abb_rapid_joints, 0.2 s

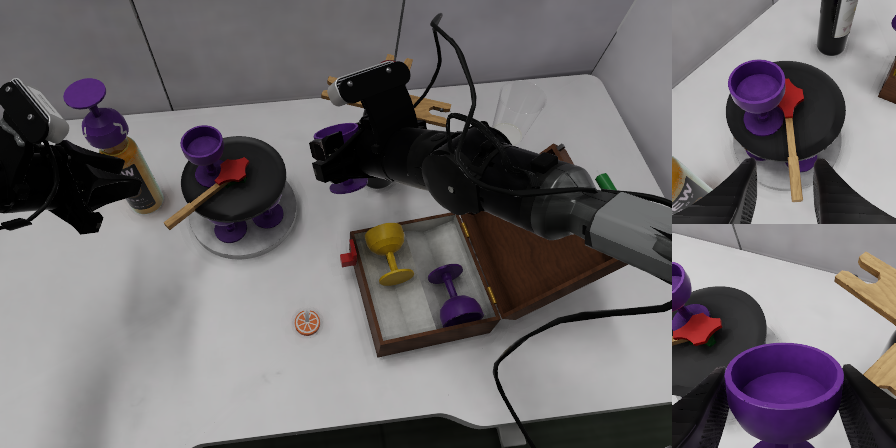R joints 32 100 -67 1 10 8, 418 -46 213, 67 45 -58, 47 -87 -14, 56. L joints 8 90 -61 -60 54 97, 385 210 223, 45 -62 -64, -81 -59 0, 29. Camera 17 1 694, 51 -5 -86, -10 -99 0
T_ROB_R: MoveAbsJ [32.2,100.2,-66.7,1.0,10.3,7.8], vmax, fine, tool0;
T_ROB_R: g_MoveTo 55.5;
T_ROB_L: MoveAbsJ [7.8,89.9,-61.5,-60.0,53.7,97.2], vmax, fine, tool0;
T_ROB_L: g_MoveTo 29.0;

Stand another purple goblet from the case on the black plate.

T_ROB_R: MoveAbsJ [33.2,105.2,-67.6,-2.7,-3.7,8.0], vmax, fine, tool0;
T_ROB_R: g_MoveTo 44.7;
T_ROB_L: g_MoveTo 30.2;
